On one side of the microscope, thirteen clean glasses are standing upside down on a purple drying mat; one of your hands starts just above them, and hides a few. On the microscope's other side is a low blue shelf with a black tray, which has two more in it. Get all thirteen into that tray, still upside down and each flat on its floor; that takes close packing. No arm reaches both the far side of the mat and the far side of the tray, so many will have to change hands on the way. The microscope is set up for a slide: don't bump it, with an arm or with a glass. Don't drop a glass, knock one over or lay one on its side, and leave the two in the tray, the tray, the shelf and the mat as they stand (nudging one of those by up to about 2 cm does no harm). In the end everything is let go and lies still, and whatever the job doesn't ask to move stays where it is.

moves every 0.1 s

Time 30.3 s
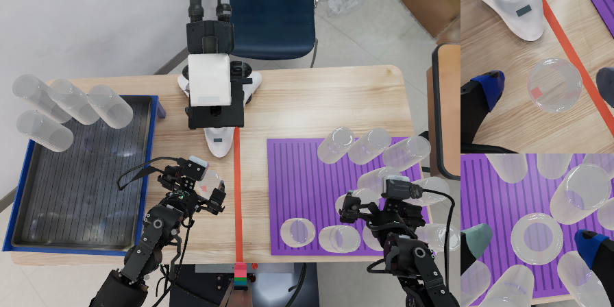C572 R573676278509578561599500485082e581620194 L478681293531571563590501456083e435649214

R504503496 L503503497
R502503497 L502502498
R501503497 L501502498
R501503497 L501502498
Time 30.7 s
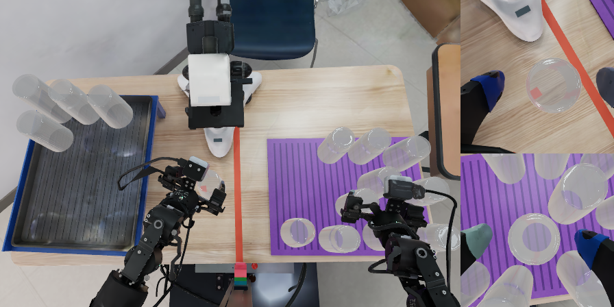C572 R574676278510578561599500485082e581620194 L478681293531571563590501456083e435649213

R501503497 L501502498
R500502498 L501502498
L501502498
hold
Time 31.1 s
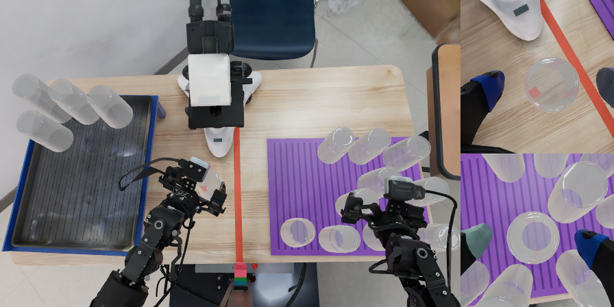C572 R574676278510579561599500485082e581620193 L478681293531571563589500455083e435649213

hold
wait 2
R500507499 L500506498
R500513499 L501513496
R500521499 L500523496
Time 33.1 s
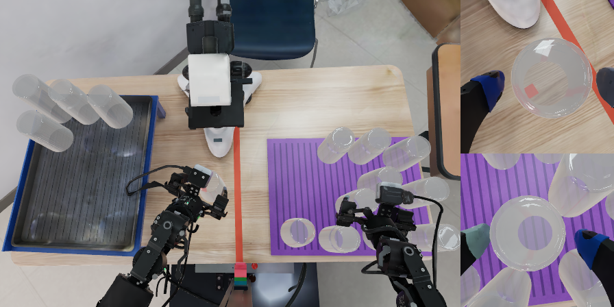C572 R574687277509579560599500484076e579624195 L479692291531571563589500455077e437649211

R500500500501500500463 L500500500500500500467
R500500499500500500476 L500500500500500500479
R501500499499500499487 L500499500500500500484
R498495500499498500487 L498493500500500500484
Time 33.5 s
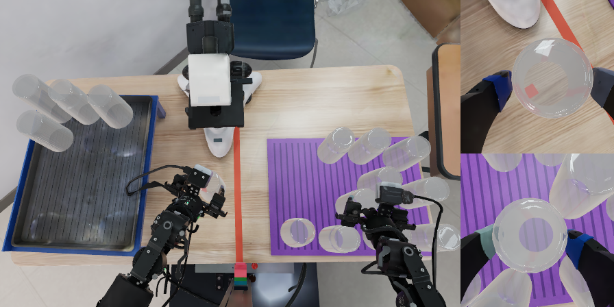C572 R574687277509579561599501485060e579624195 L479692291531572562589500455066e436649211

R496489502500497500487 L497486501500500500484
R479482506501491500490 L489470507
R465476513502487499490 L480455513
R447482516502481500490 L470440523505496500490
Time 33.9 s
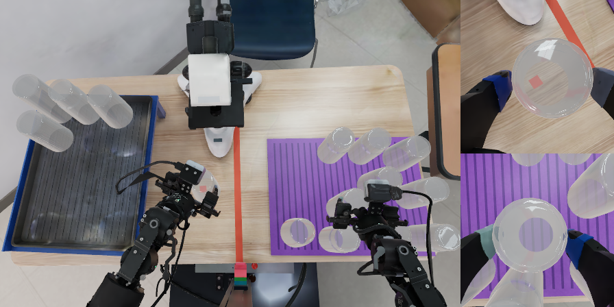C572 R564683277501581559600501497060e580623197 L474683291531575559589498455066e433647213

R438489518503477500490 L466435525505495500490
R433494516502476500490 L464436526505494500490
R432496514502476500490 L461437528505493500490
R430495515503477502490 L456446528505492500490
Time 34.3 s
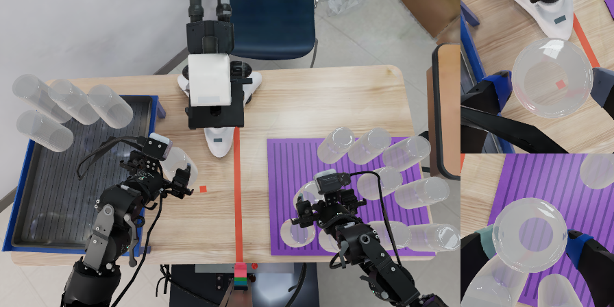C572 R539682281483581556596500529060e579630208 L460662300526574562593498462066e426644221

R430494515503478502490 L449453528505491501490
R431495514502479501490 L440472526503488501490
R431495514502480501490 L434484525502485501490
R431494514502481502490 L431496522501484500490
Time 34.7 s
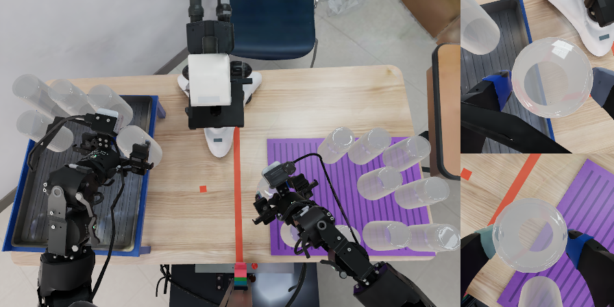C572 R512682285467581549583501555060e569641221 L437654309515574566597500478066e421639226

R431494513502482502490 L431499521502484500490
R434495512502485501490 L433502518502483500490
R436495511501486501490 L435502517502483500490
R446498509501488501490 L445501516502486500490
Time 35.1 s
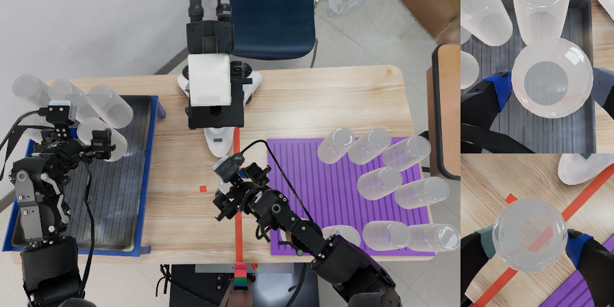C572 R488682288457581541570501571060e554646233 L412657315501574567600500499066e419636229

R456499508502491501490e467504517 L454499514503488500490
R472501506502495501490e478502510 L469498510503492500490
R480500504501497502490 L480497507502495500490
R491498504 L490495505
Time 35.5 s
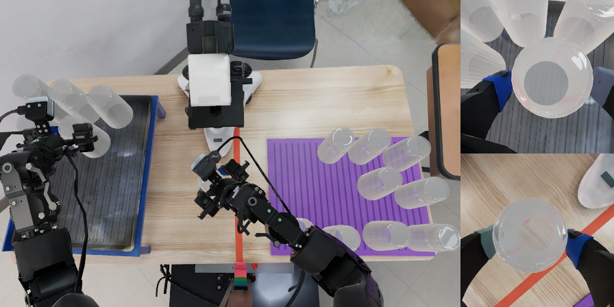C572 R478684289455581538565501576060e546647237 L401659318494574567600499509066e419634232

R495496504 L495492504
R496495503 L497492503
R496494503 L497492503
R496494503 L497493503
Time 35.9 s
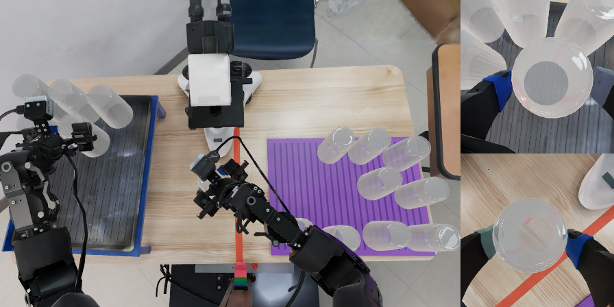C572 R478684290455581538565501576060e546647237 L401659318494574567600499509066e419634233

R497494503 L497492503
R497495502 L498494502
R498497501 L499497501
R499498501 L500498501
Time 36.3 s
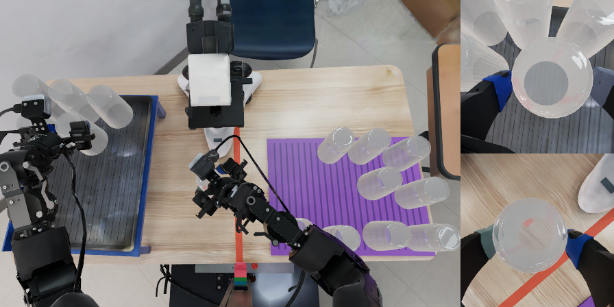C572 R477683290454580539565501576060e545647237 L400658318494573568600500509066e418633233

hold
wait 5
R500505500 L498502503
R501509500 L497504507
R502514498 L498511506
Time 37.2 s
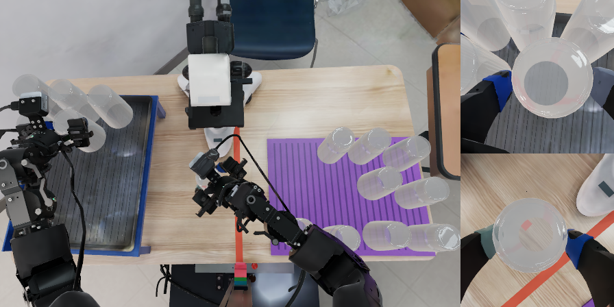C572 R477684291453579540565501576060e545647237 L399657320493571570600501510066e418633234

R502517496 L501517503
R501515496 L502516500
R501512496 L502512499
R500507497 L502508499
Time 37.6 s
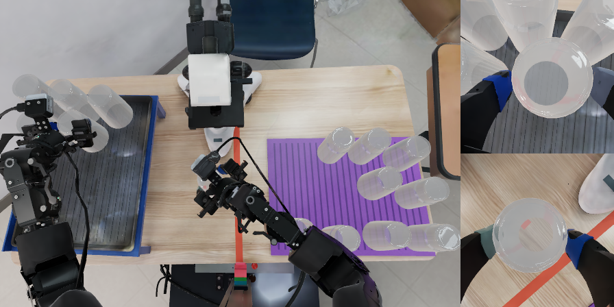C572 R477688291453579540565501576060e545648237 L399661321493572569600500510066e419633234

R500504497 L502506499
R501504496 L502506499
R501504496 L501505499
R501504497 L501505498
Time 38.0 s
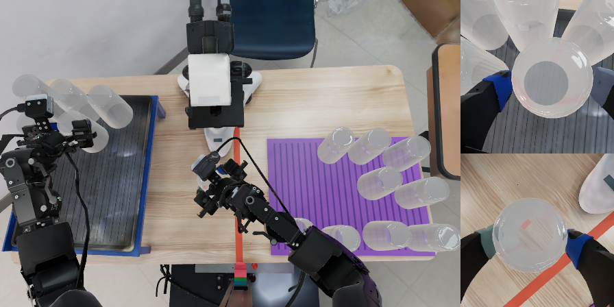C572 R477688291453579540565501576060e545648236 L399661321493572569600500510066e419634234

R501503498 L501503499
R501502498 L501502499
R501502499
hold
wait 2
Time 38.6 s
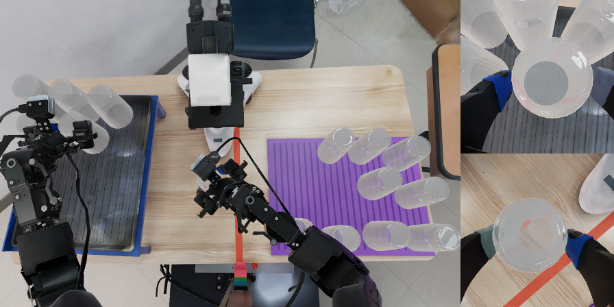C572 R477688291453579540565501576060e545648236 L399662321493572569600500510066e419634234

R501501500500500499521 L500500500500500500517
R501500500500500499521 L500500500500500500517
R507500496499499498515 L500494495499500501513
R514500491499497497500 L500488490
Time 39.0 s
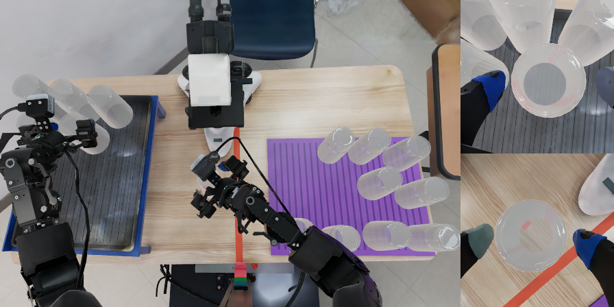C572 R478686291453578540564499577079e547647236 L400660321494572569600501508081e419634233

R529497489499499496500 L506479482499501502500
R541497487497502494500 L512476476498501502500
R553494502496516496500 L534484477498505501500
R559491518495528499500 L551494480498509499500
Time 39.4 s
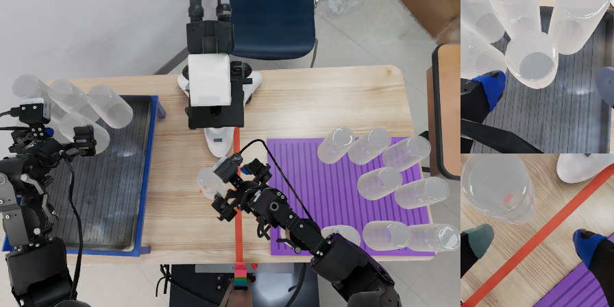C572 R494685290462582542573499568079e556646232 L407651313495572569600503505081e417634227

R565491527497533501500 L565512481497513498500
R567490529500532501500 L569524482497514499500
R569490528502531500500 L570532480497515499500
R569488527503531500500 L569532480498515499500
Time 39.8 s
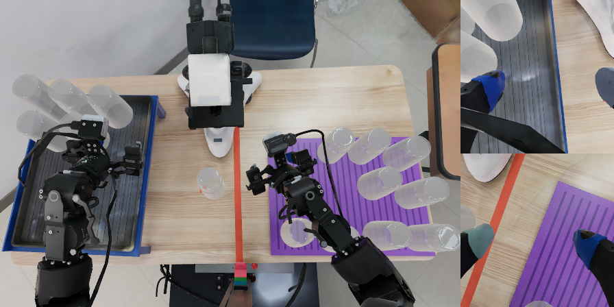C572 R520680302483581556595499530079e562644229 L434659306509573567599501486081e422640221

R568488525505530501500 L568531479499515500500
R569488525506529501500 L570530477500515499500
R570492523507527500500 L569529476500514499500
R569493522508526499500e497503497 L568528475500514498500
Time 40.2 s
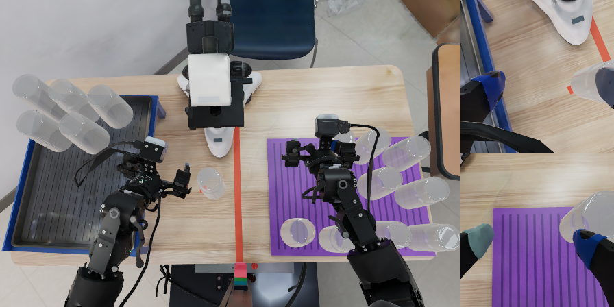C572 R547675313505575566600499493079e564643227 L461670299522572566594502466081e429646216

R559500516506524498500e490506499 L558523478500512498500
R548504513505522499500 L548520480499510499500
R529506508503516501500 L532513487499506499500
R518505504502512501500 L521510490499504499500
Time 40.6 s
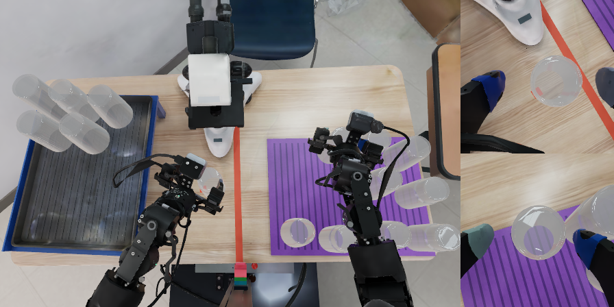C572 R563677317524571566594499467079e561645228 L478675293532571563589501454081e434648214

R508500503501507501500e489505503 L508506495
R502500502e491504502 L501505497
L500505497
L500505498
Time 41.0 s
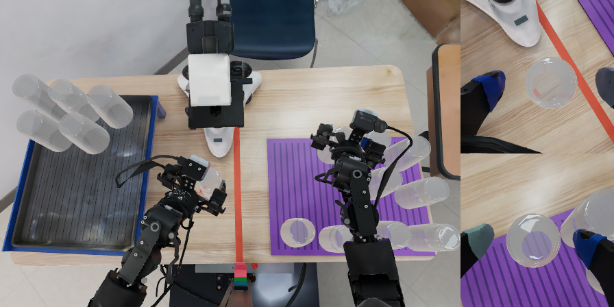C572 R565677318527570567593500462079e559646228 L479675293532570564589501453081e435649214

L500505498
L500504498
L500503498
L500502499
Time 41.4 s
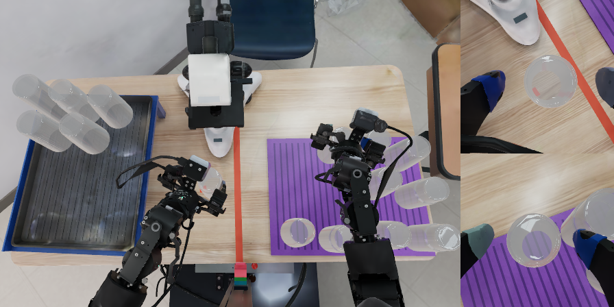C572 R565677318527570566593500462079e559646228 L479676292532571563589501454081e435649214

hold
hold
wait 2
R500506499 L501506500
R500512499 L501513499
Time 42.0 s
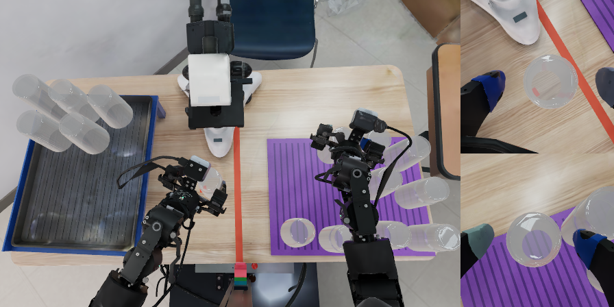C572 R565678318527570566593500462079e558646228 L479677292532571563589501454081e435649214

R500519499 L501521498
R500524499 L501527498
R501521498e487506497 L500522498
R500516497e488506497 L500515498
